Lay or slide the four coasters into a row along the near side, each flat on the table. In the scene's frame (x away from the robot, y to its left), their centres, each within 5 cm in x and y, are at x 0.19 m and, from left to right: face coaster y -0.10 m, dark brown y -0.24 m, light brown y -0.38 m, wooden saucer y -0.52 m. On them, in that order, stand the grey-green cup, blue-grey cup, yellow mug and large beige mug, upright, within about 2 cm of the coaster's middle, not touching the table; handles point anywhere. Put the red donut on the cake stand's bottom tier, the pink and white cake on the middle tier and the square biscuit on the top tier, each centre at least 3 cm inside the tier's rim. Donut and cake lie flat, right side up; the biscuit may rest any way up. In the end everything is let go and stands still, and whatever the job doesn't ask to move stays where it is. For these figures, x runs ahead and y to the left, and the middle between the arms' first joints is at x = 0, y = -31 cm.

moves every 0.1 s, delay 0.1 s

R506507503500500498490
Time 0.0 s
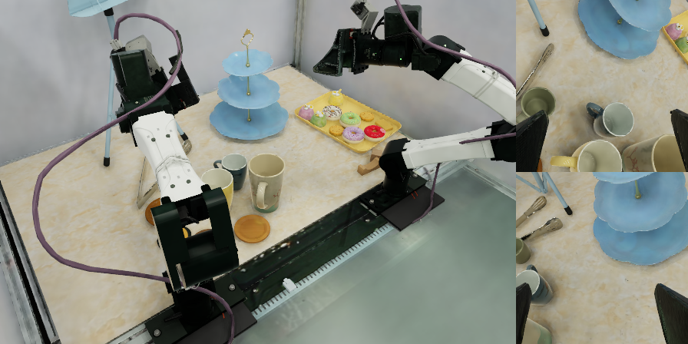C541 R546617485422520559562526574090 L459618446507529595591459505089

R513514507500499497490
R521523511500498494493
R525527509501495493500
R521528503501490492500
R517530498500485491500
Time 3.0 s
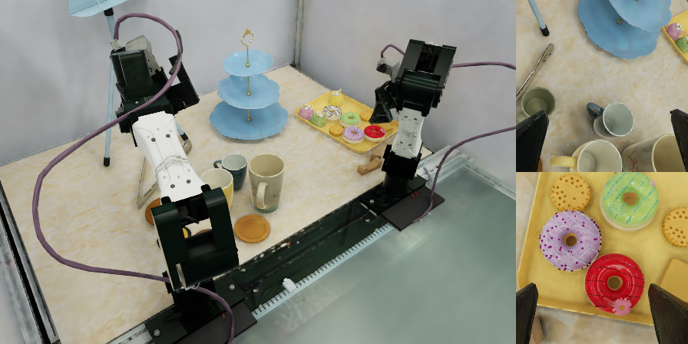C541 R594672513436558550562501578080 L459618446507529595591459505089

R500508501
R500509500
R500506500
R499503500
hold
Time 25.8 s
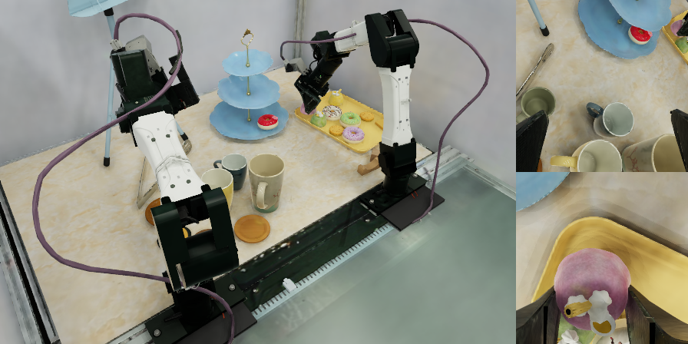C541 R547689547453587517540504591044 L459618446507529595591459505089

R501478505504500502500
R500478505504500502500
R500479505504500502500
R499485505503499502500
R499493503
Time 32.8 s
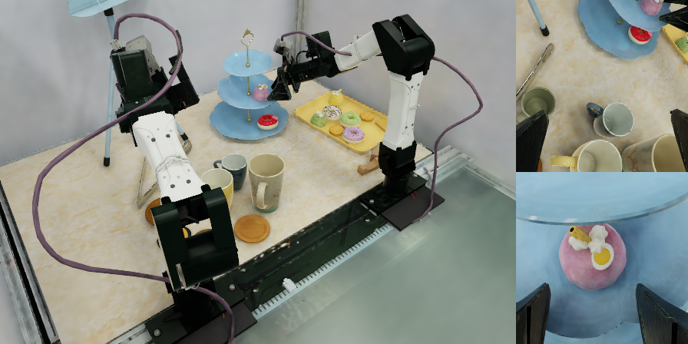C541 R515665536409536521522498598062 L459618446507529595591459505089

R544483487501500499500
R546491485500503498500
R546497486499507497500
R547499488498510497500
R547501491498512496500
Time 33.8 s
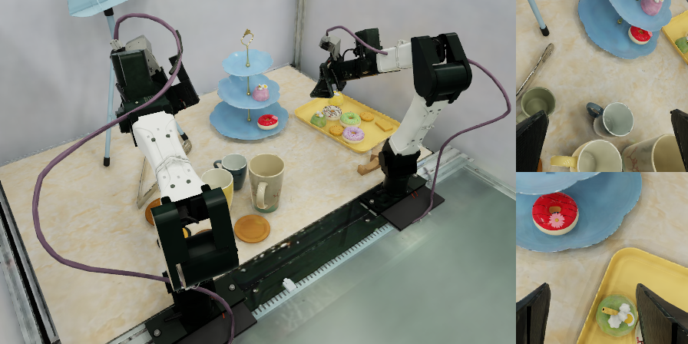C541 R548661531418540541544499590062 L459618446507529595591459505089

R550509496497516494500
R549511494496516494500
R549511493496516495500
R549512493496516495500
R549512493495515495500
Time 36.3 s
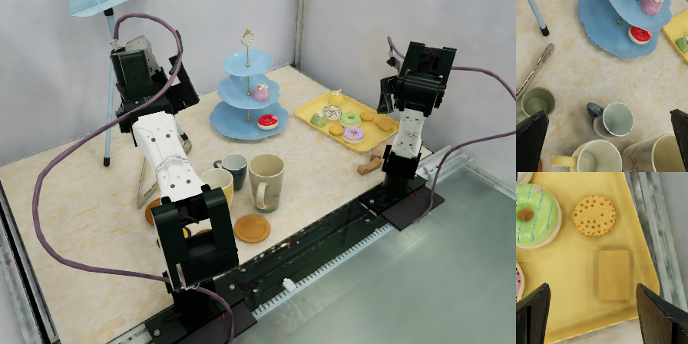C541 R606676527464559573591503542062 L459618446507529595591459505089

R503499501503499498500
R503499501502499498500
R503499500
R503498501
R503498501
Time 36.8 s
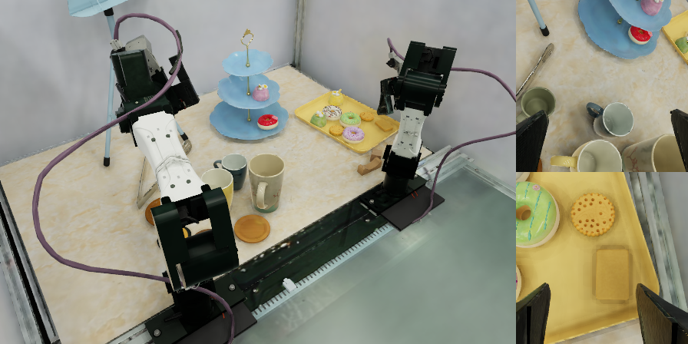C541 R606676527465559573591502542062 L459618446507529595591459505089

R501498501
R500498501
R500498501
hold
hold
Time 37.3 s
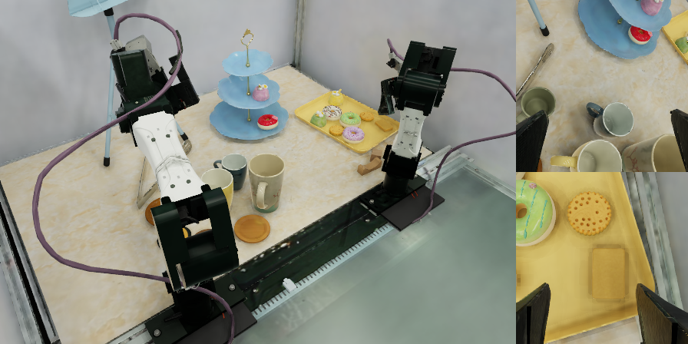C541 R607676528465559573590501543062 L459618446507529595591459505089

R499498501
R499498501
R500506504501499501490
R502514507501500501490
R503525509500500501493
R503532508
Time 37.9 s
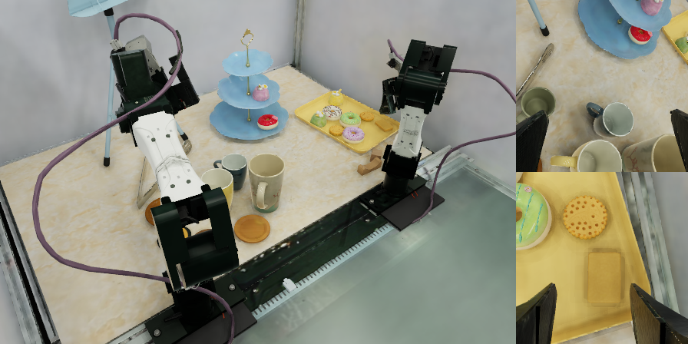C541 R607678529465558574590500543052 L459618446507529595591459505089

R502524506
R502520507
R502516507
R501518505
R499519502
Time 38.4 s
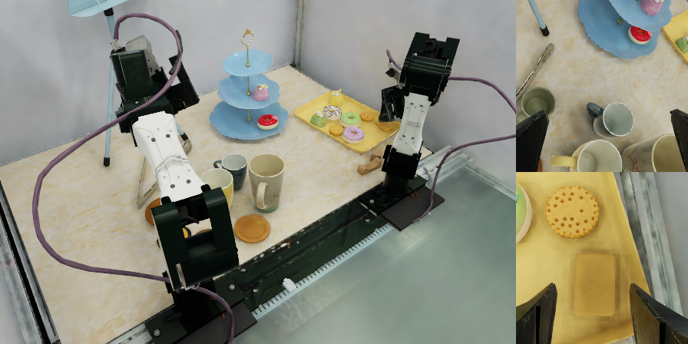C541 R609686531465558573590500543052 L459618446507529595591459505089

R499515501
R498513501
R498512500
R498513499
R498514499
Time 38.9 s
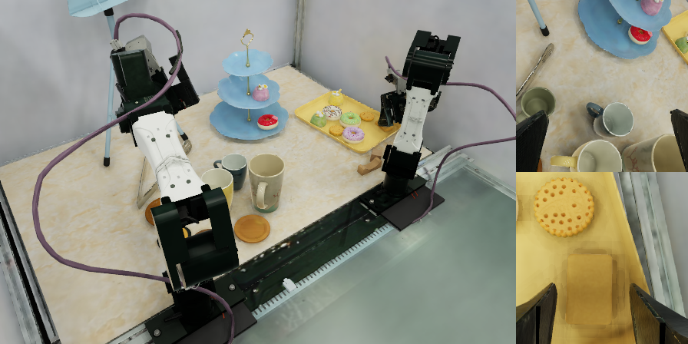C541 R609691532465558574590500543052 L459618446507529595591459505089

R497513498
R497510498
R497506498
R497505498
R496505497
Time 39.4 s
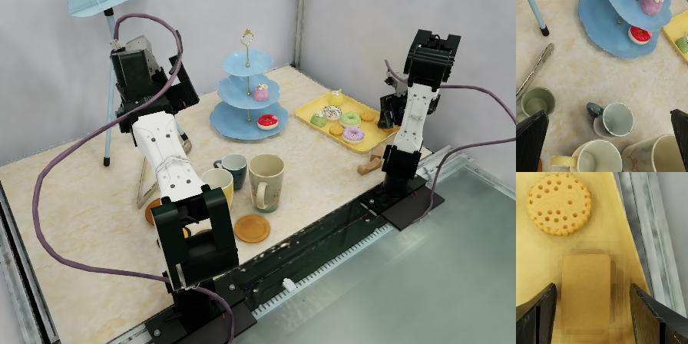C541 R610693533465557574590499543052 L459618446507529595591459505089

R496506496
R497506496
R498504497
R499502499
hold
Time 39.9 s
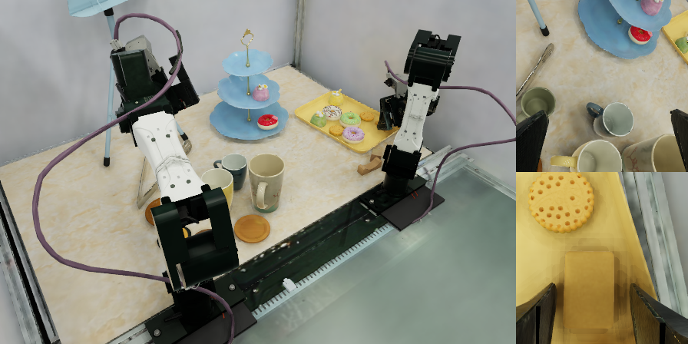C541 R609694532465558574591500543052 L459618446507529595591459505089

hold
R499501499500500500494
R500501499500500500494
R500501499500500500488
R500501499500500500488
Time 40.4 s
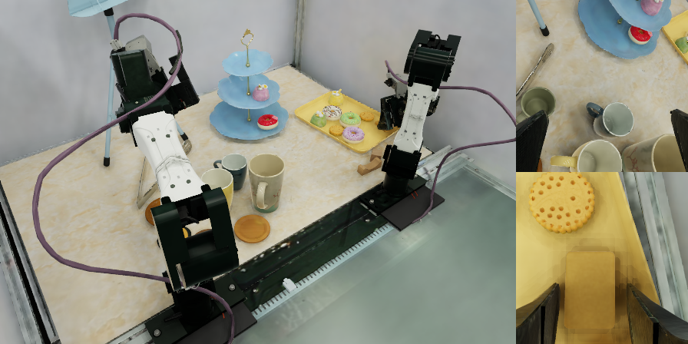C541 R609694532465558574591501542047 L459618446507529595591459505089

R500501499500500499488
R500501499500500499488
R501501499500500499488
R501501499499500499494
R501501499499500499494
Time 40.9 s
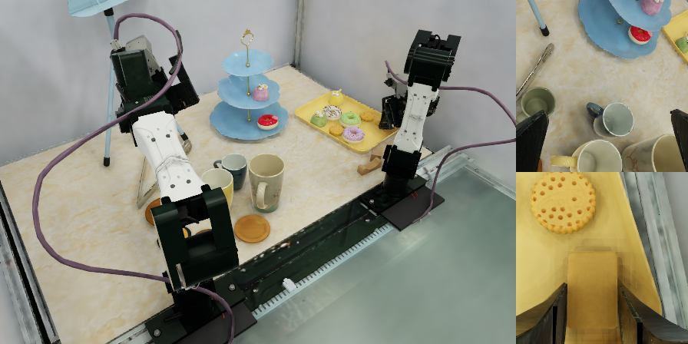C541 R609694532465557574591501542035 L459618446507529595591459505089

R505480506502501498494
R510460513505501497504
R508460509504500497500
R507463509504500498500
R503478501
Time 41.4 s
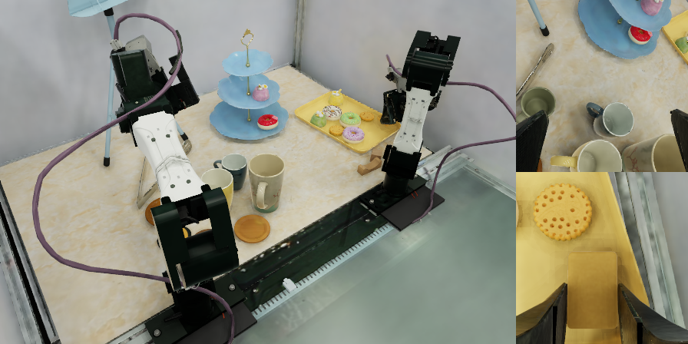C541 R610688533466556575591499542035 L459618446507529595591459505089

R499488495498500501500
R500488496
R500486497500500500500
R502485500
R503487502
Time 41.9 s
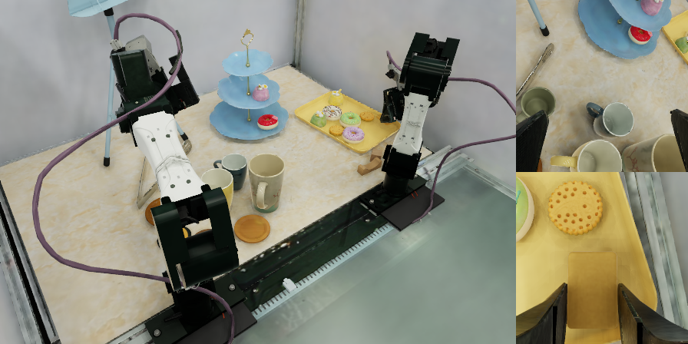C541 R608687530465559573591502542035 L459618446507529595591459505089

R504487504
R505487505503500499500
R505487506503500499500
R505486507504500498500
R506486508504500498500
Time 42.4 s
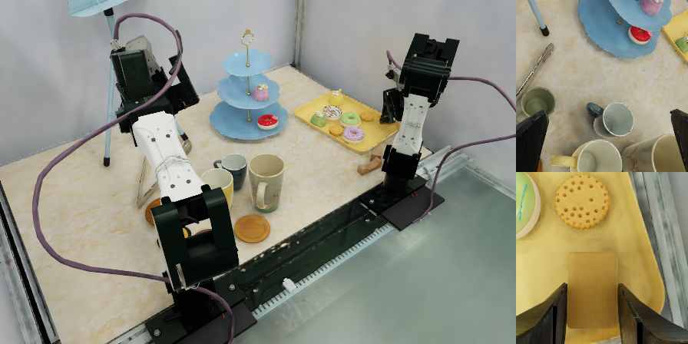C541 R608687529464560572591504542035 L459618446507529595591459505089

R505487508504500498500
R503492505
R500498501
hold
hold
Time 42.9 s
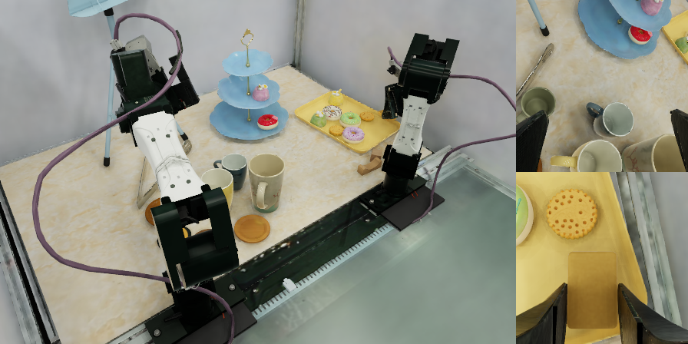C541 R609683531466558574591500542035 L459618446507529595591459505089

R492495503500498501500
R484488506501497501500
R475472508501495501500
R469458508502494500500
R469451504501495501500
R471453497500496501500
R469466491496497502500
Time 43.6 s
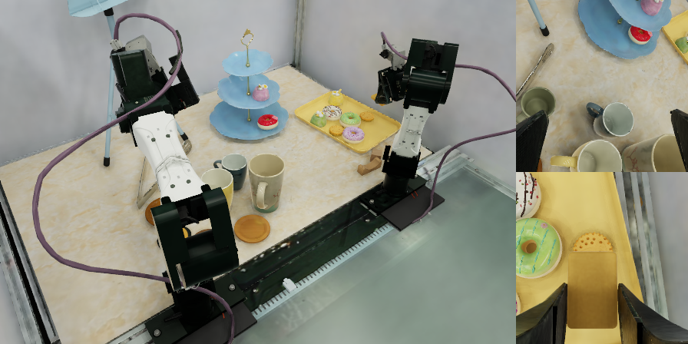C541 R601668535460553575587495550035 L459618446507529595591459505089

R466477488495497503500
R463484487494497503500
R462487488495498502500
R462485490496498502500
R462484493498499501500
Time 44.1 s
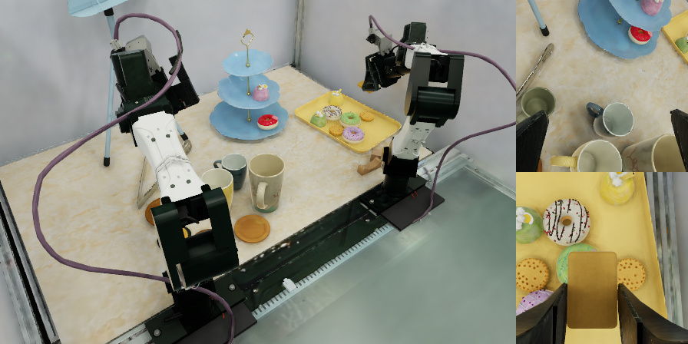C541 R588658532454553571582496557035 L459618446507529595591459505089

R463484494498500501500
R463485495499500501500
R464485495499500501500
R464485496499501501500
R464485497500501501500
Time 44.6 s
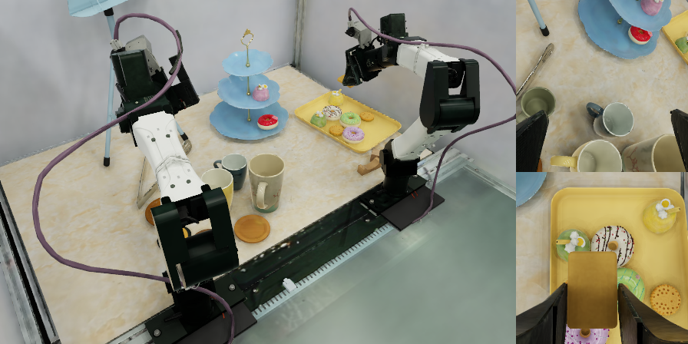C541 R570650528447553566576496564035 L459618446507529595591459505089

R463484498500501501500
R463485498501501501500
R463485500501501501500
R462488501500502501500
R462488502500502501500
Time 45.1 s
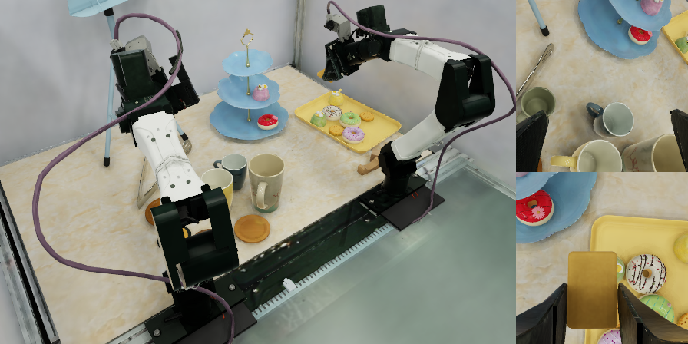C541 R554644524441551563571495570035 L459618446507529595591459505089

R461487502501502501500
R461486503502501501500
R460485503502501501500
R459485504502501502500
R457485504503501502500
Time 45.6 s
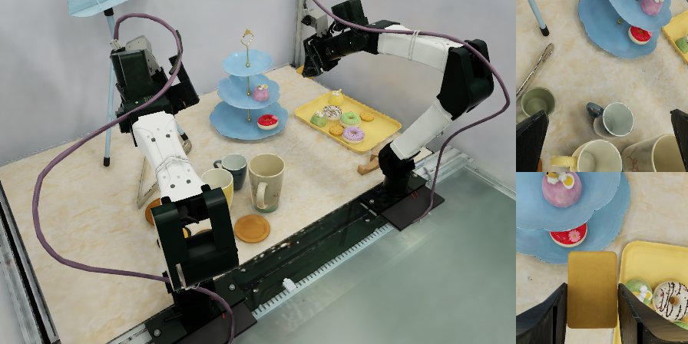C541 R538639521438552559566495575035 L459618446507529595591459505089

R457485504503501502500
R456485505503500503500
R455484506503500503500
R454485507504500503500
R452485508504500503500
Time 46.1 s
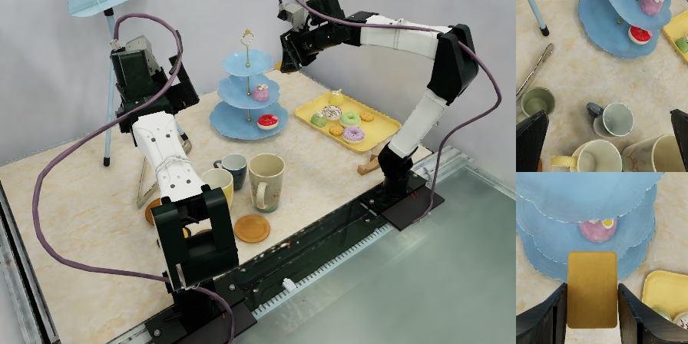C541 R522635520434552555561493579035 L459618446507529595591459505089

R453488511503501504500
R454491515503502504500
R459497520502503504500
R465502521502504503500
R475502518502504503500
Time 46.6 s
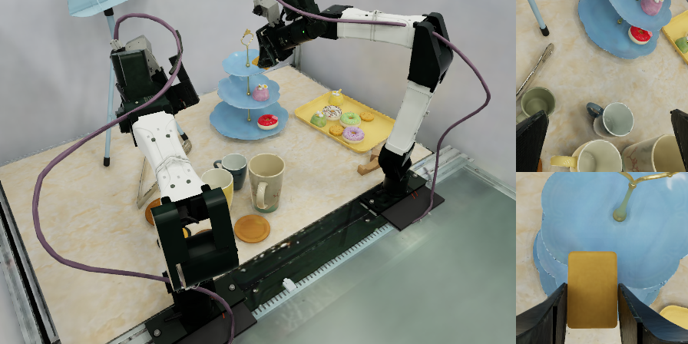C541 R506634523432551553558492581035 L459618446507529595591459505089

R480503515503504504500
R482503513503503505500
R481502513503503505500
R483504511502503504500
R485506509502503503500
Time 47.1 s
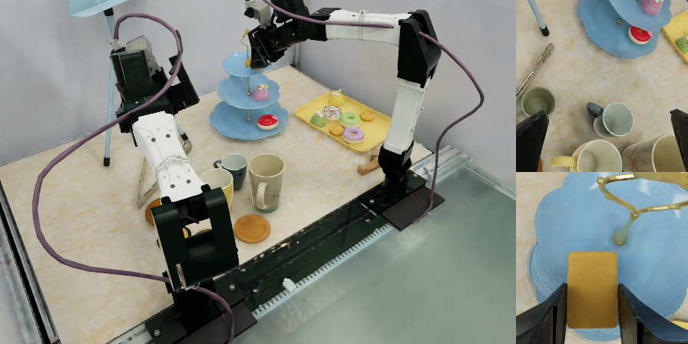C541 R502637527433551554559492581035 L459618446507529595591459505089

R487504508502503504500
R487503508503503504500
R488505508502503504500
R489509507501503503500
R490511506501503502500
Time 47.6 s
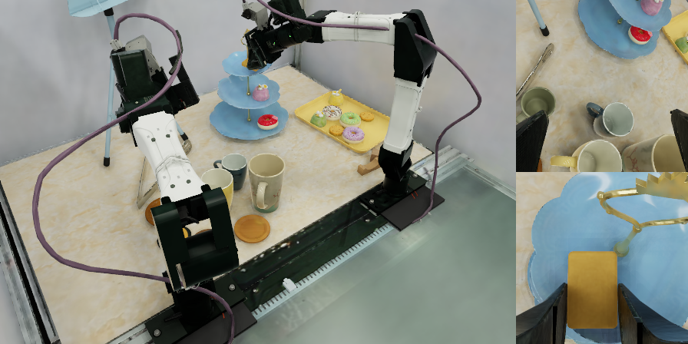C541 R499638529432549555559492580035 L459618446507529595591459505089

R491511505501503502500
R493510504501503501500
R494510503
R494511503
R494512503
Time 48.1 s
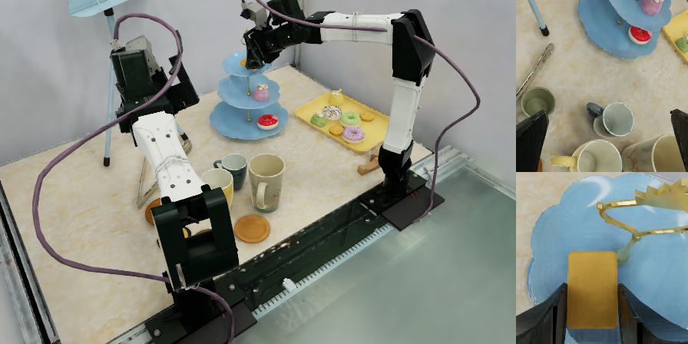C541 R499638529432548555559492580035 L459618446507529595591459505089

R494512503
R495511501
R497508500
R499503500
hold
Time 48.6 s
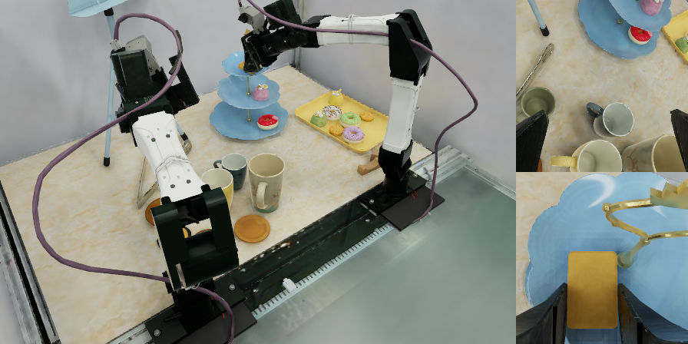C541 R497640530433548557561492579035 L459618446507529595591459505089

hold
hold
hold
hold
R501501499499499500518 L500500500500500500460
R501501499499499500518 L500500500500500500460
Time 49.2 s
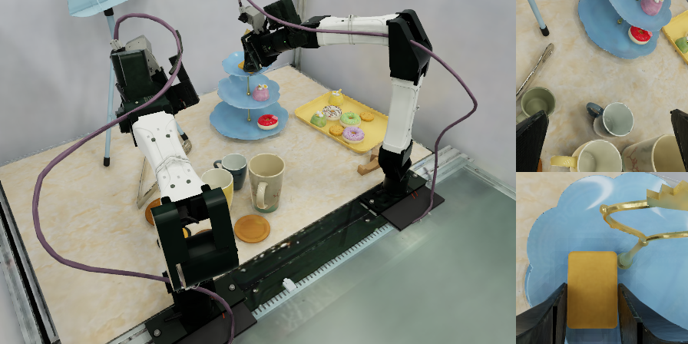C541 R497640530433547557561492578036 L459618446507529595591459505084

R501501499499499500515 L500500500500500500460
L500500500500500500471
L500500500500500500475
L500500500500500500488
hold
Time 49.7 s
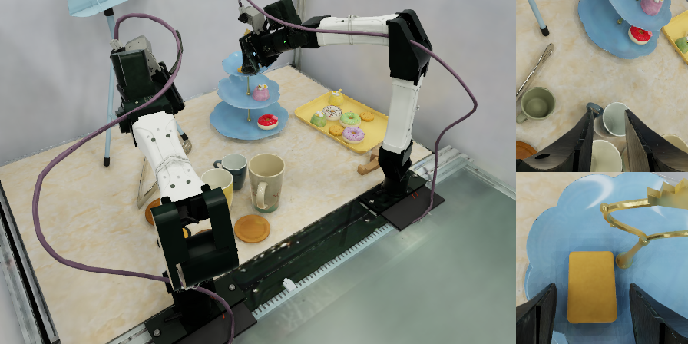C541 R497640530433548557561492578052 L459618446507529595591459505022

hold
hold
hold
R507496494 L496510497497500499500
R515491488 L493519495495500498500
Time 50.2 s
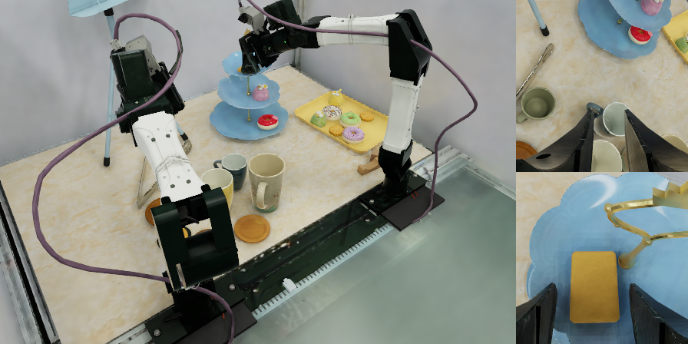C541 R497641530433548556561492579052 L459618446507529595591459505022

R525485481 L489532491491500497500
R533477475 L487545488487500496500
R538476473 L487552486484502495500
R539478474 L488554486483503494500
R543487480499504499500 L489554485483503494500
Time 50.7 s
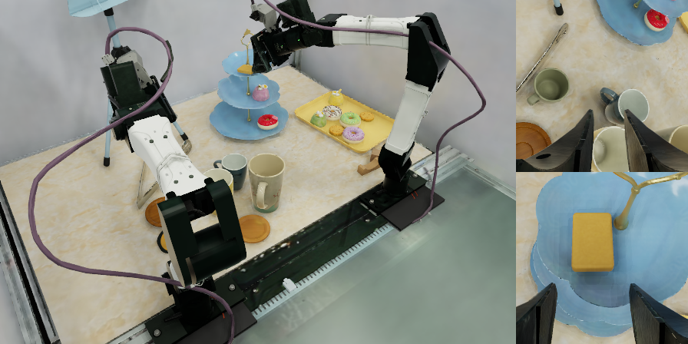C541 R506636523432547556561493579052 L453628444505538592589457512022

R546494484497507497500 L491554484484504493500
R548500489495510496500 L492553483485504493500
R552503494494512495500 L492552483485504493500
R554505497494514494500 L492551483486505493500
R555507498494514494500 L493551483486505492500
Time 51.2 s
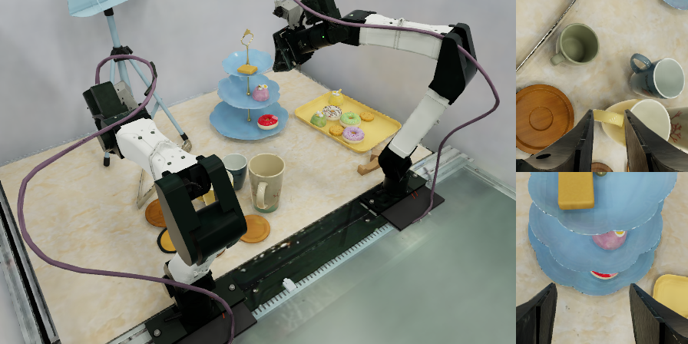C541 R522632517436550559565495576052 L447645439508553584586454521022

R555508498494514494500 L493551483486505491500
R555509498494514495500 L494550483486505491500
R554509498493513495500 L495549483487505491500
R553508497493513495500 L495549483488505491500
R552509497493512495500 L497546483489505490500
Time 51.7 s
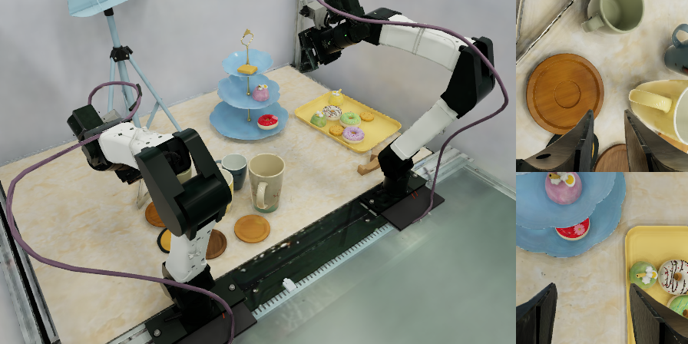C541 R541633517449556565577496564052 L440662435513566574582451529022

R551510495492511495500 L498543485490505490500
R550511494492510496500 L501537487492505491500
R549510493492509496500 L503532489495505493500
R547508493493508497500 L505525491497504495500
R546505493494507497500 L506520494499504496500
